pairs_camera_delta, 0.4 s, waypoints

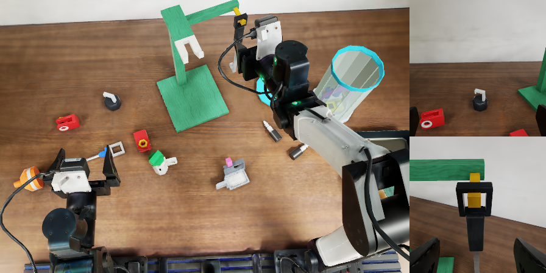R 102 -225 789, -35 -74 57, 93 -35 12, 60. L -255 35 728, -8 -90 42, 100 -7 4, 94. Camera 890, -1 -36 -93

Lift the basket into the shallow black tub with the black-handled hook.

R: position x=-11 y=-16 z=+27 rotation rx=-0.6 ry=+0.0 rz=-0.5 grip=+1 | L: position x=+0 y=+0 z=+0
